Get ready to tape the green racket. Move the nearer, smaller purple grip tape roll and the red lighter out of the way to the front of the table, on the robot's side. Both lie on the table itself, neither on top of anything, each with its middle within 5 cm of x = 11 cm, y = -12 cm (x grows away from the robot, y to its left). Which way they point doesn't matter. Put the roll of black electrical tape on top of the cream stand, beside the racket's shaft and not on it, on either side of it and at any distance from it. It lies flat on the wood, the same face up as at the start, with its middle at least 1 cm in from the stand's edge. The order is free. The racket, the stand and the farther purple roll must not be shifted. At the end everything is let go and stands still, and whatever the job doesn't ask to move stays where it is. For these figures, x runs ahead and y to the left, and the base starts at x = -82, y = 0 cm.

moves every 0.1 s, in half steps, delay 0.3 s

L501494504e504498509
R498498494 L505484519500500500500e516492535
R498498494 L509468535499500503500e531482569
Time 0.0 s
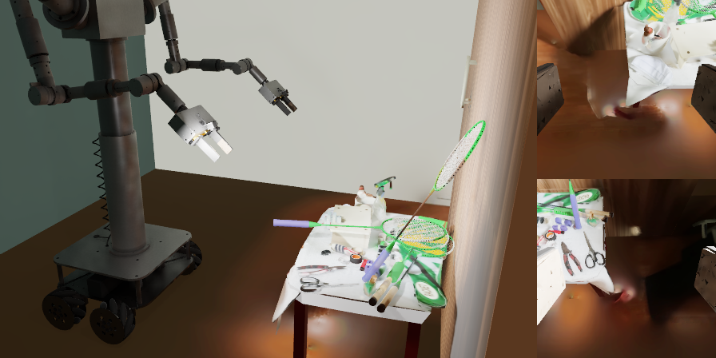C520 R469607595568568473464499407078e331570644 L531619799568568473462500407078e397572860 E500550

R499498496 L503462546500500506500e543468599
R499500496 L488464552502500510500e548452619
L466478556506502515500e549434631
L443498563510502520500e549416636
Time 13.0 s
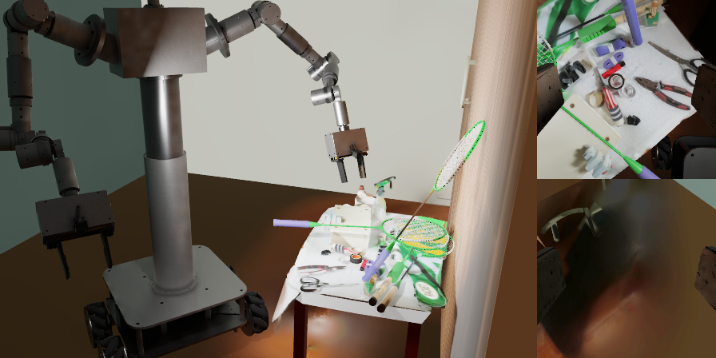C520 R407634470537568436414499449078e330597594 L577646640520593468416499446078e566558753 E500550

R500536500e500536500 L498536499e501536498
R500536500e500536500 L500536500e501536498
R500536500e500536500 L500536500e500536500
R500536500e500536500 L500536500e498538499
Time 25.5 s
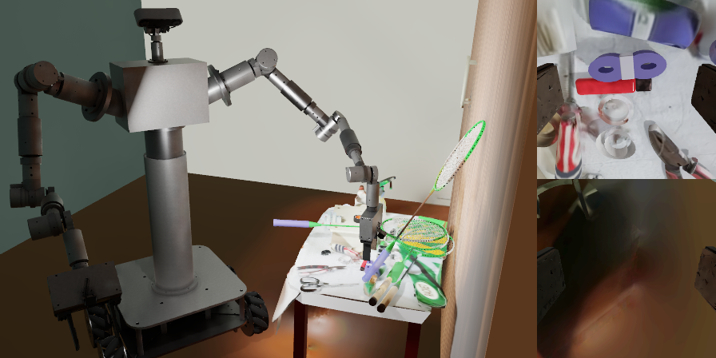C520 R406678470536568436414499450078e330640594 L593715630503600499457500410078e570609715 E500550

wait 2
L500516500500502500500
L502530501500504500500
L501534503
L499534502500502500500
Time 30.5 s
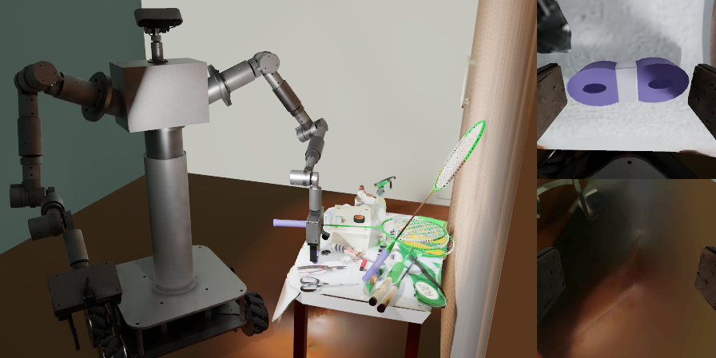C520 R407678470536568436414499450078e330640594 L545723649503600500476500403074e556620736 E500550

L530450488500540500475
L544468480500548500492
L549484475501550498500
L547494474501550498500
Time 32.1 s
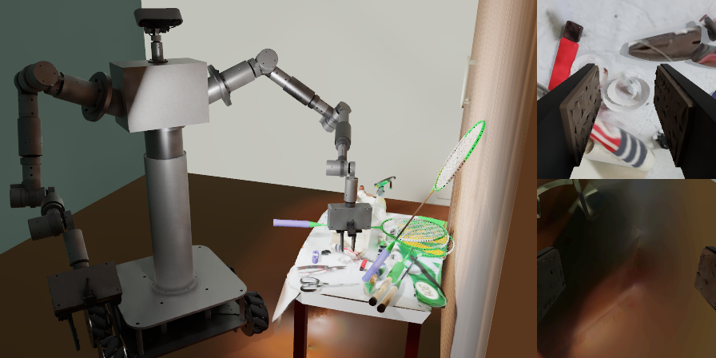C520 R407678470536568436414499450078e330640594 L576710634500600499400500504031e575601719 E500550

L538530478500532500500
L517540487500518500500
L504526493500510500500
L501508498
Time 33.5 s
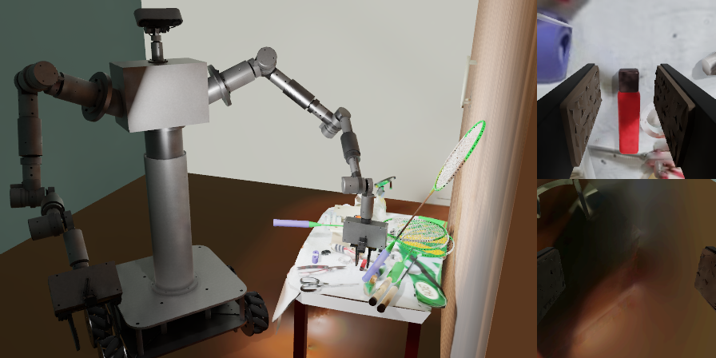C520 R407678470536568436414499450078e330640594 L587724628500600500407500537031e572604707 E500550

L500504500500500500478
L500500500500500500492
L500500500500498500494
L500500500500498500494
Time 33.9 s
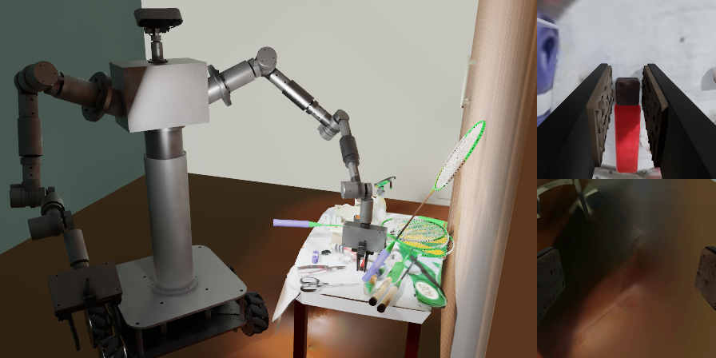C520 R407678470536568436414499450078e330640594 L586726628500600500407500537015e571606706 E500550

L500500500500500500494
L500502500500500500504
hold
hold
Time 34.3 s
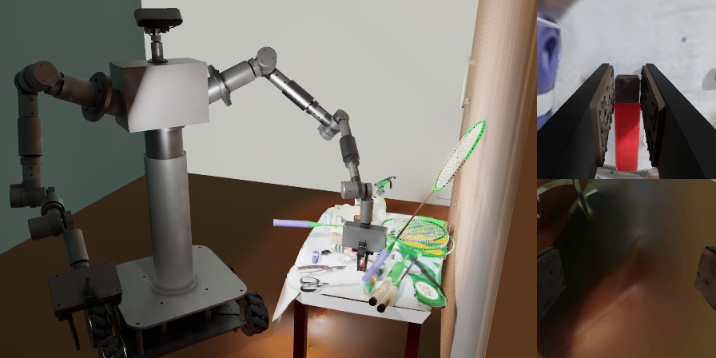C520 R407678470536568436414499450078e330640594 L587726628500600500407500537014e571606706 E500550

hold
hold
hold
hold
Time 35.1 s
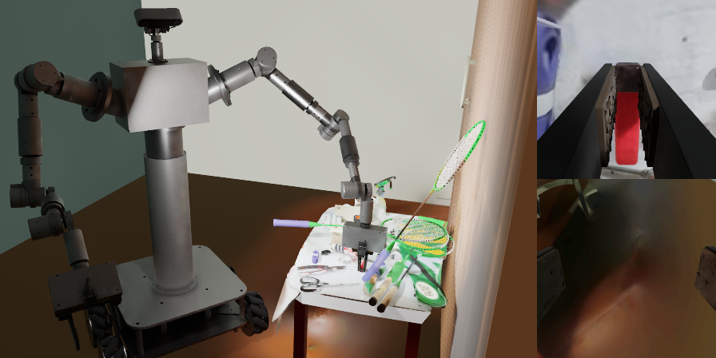C520 R407678470536568436414499450078e330640594 L587726628500600500407500537011e571606706 E500550

hold
hold
L500500500500500500490
L500500500500500500493
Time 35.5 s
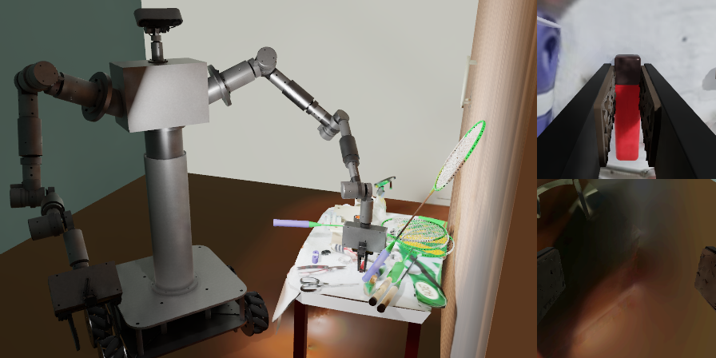C520 R407678470536568436414499450078e330640594 L587726628500600500407500537016e571606706 E500550

L500486500500500500494
L500470500500500500493
L496450502
L495436504
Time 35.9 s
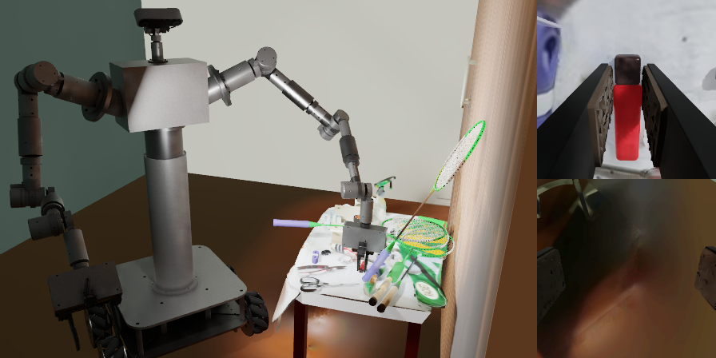C520 R407678470536568436414499450078e330640594 L586726628500600500407500537016e572605707 E500550

L466444515
L439458525
L413478535
L393496540
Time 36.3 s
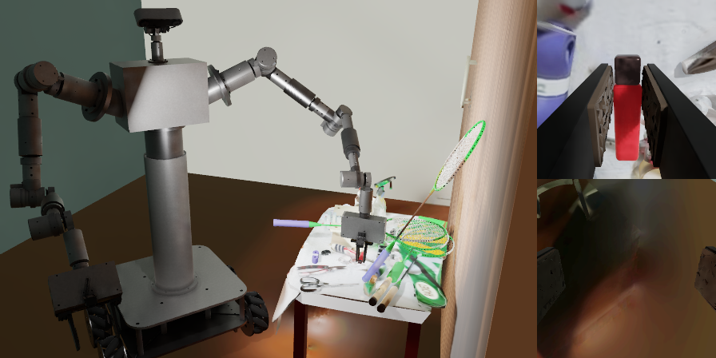C520 R407678470536568436414499450078e330640594 L584713628500600499407501536016e575602711 E500550

L384502544
L382502544
L384504544
L388506541
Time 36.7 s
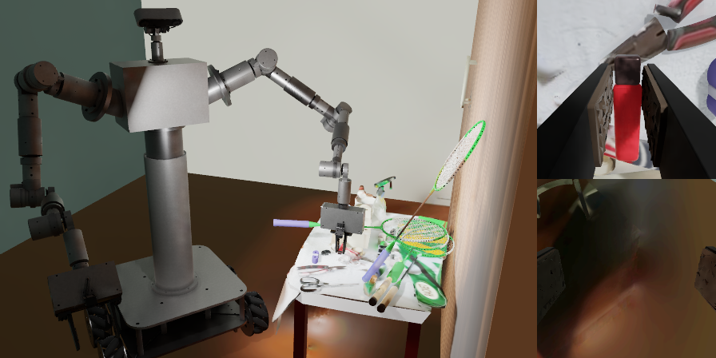C520 R407678470536568436414499450078e330640594 L562710635500600499407500536016e575602719 E500550

L414530533
L435554524
L466560515
L485558505
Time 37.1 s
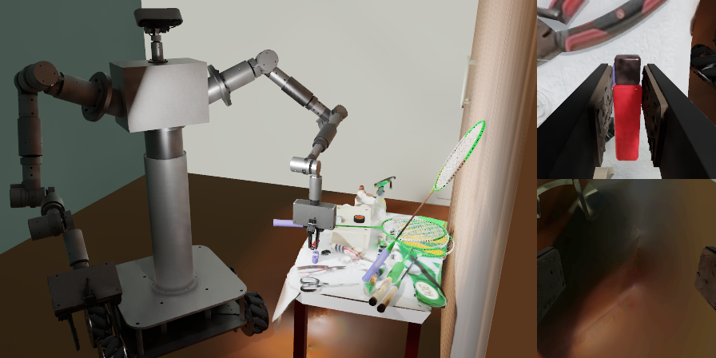C520 R407678470536568436414499450078e330640594 L539713643500600499407500537016e571606723 E500550

L493542500
L498526499
L500514500500502500514
L499504502500502500510
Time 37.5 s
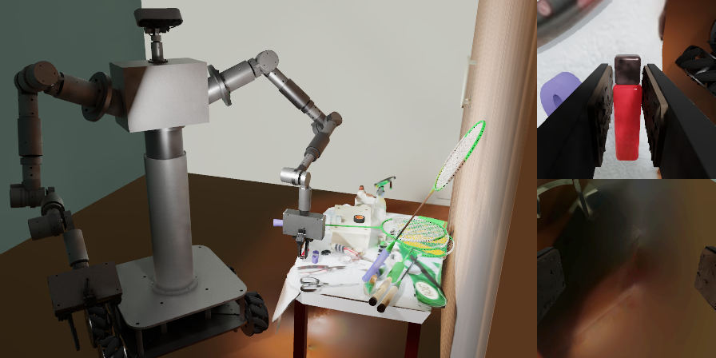C520 R407678470536568436414499450078e330640594 L536724645500600500407500536016e567612723 E500550

hold
hold
hold
hold
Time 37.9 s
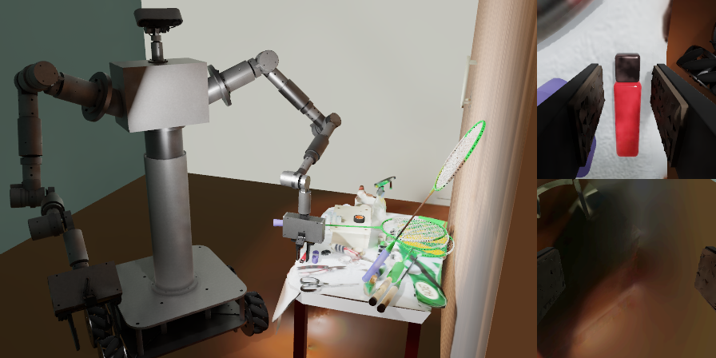C520 R407678470536568436414499450078e330640594 L535725645500600500407500537026e566612722 E500550

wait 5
L500486500
L500472500
L500454500
L500440500
L500426500500500500540
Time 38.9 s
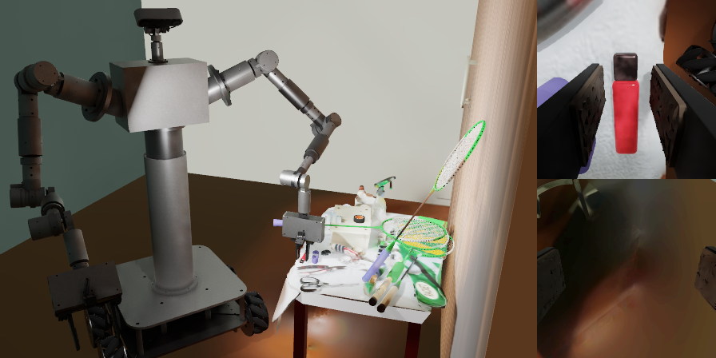C520 R407678470536568436414499450078e330640594 L534723645500600500407500538026e567611723 E500550

L499418502500500500540
L496426502500500500534
L494434503500500500512
L494450503
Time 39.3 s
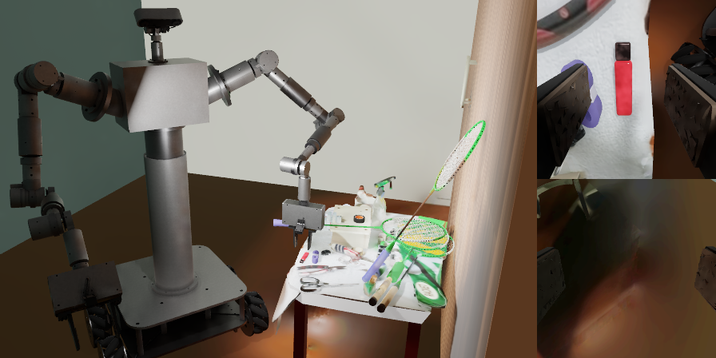C520 R407678470536568436414499450078e330640594 L534710646500600500407500538055e570607724 E500550

L495462501
L497480501
L501494498
hold
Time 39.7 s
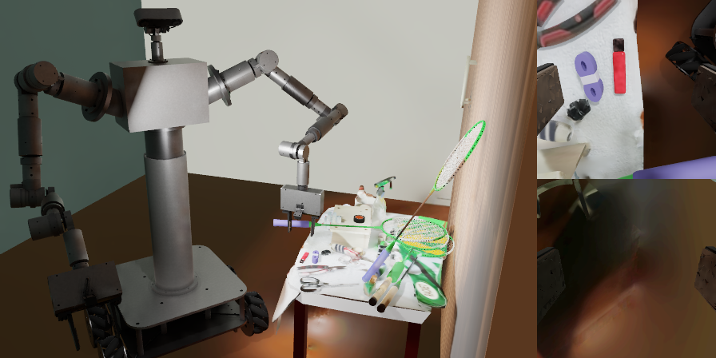C520 R407678470536568436414499450078e330640594 L532697647499600500407499538078e573603726 E500550

hold
hold
hold
hold
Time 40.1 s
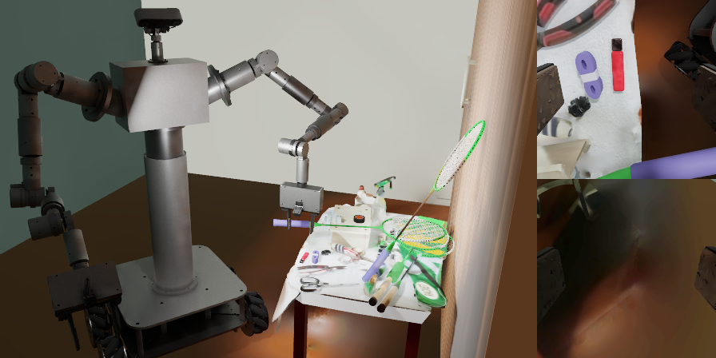C520 R407678470536568436414499450078e330640594 L532696646499600500408499538078e573603726 E500550

hold
hold
hold
hold
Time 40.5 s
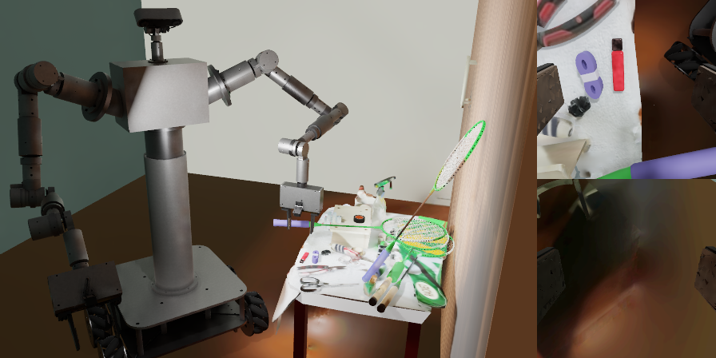C520 R407678470536568436414499450078e330640594 L532696646499600500408499538078e573603726 E500550

hold
hold
hold
hold
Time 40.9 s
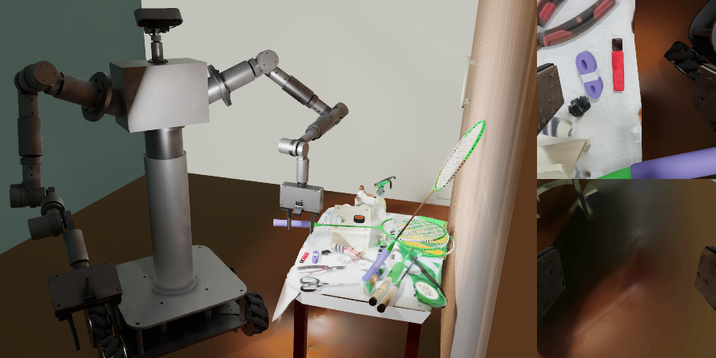C520 R407678470536568436414499450078e330640594 L532696646499600500408499538078e573603726 E500550

done
